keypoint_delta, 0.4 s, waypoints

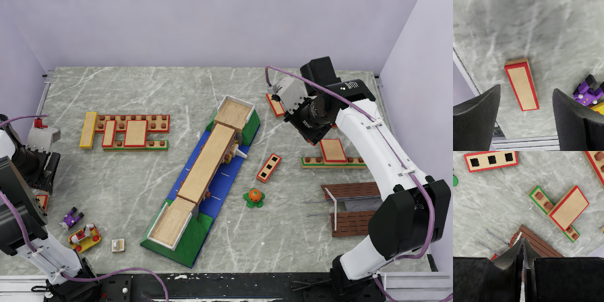R 223 772 518, -15 92 36, 65 -18 73, 0. L -464 907 438, 4 98 22, 98 1 -20, 56. Camera 974, 3 85 52, 100 -3 0

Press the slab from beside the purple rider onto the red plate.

R500500500500500501500500501 L491500457500496527488498500
